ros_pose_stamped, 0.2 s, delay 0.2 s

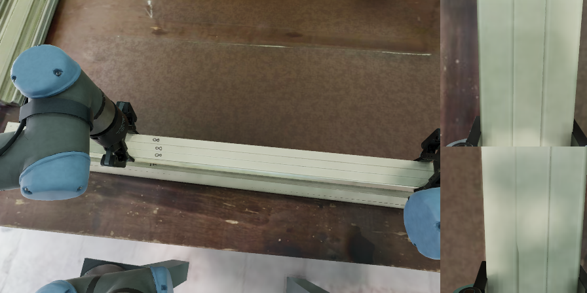R 344 -366 176, 0 0 -100, -100 0 0, 54. L 344 255 176, 0 0 -100, 100 0 0, 54. Camera 164 -21 783, 31 11 -94, 13 -99 -8
right_pose: {position: {x: 0.3445, y: -0.3658, z: 0.1760}, orientation: {x: -0.708, y: 0.707, z: 0.000, w: 0.002}}
right_gripper: {position: 0.0540}
left_pose: {position: {x: 0.3441, y: 0.2546, z: 0.1765}, orientation: {x: 0.707, y: 0.707, z: 0.002, w: 0.002}}
left_gripper: {position: 0.0541}

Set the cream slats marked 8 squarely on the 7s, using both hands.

right_pose: {position: {x: 0.3384, y: -0.3698, z: 0.1710}, orientation: {x: -0.708, y: 0.707, z: 0.002, w: 0.000}}
right_gripper: {position: 0.0140}
left_pose: {position: {x: 0.3400, y: 0.2503, z: 0.1718}, orientation: {x: 0.708, y: 0.707, z: 0.001, w: 0.002}}
left_gripper: {position: 0.0136}
